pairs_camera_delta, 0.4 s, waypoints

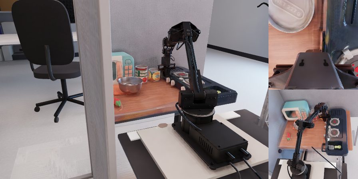R 166 -78 1024, 0 93 38, 94 -13 32, 0. Camera 366, 0 -92 -38

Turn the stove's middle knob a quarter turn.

position x=+5 y=+9 z=-9 rotation rx=-0.4 ry=+0.7 rz=+0.3
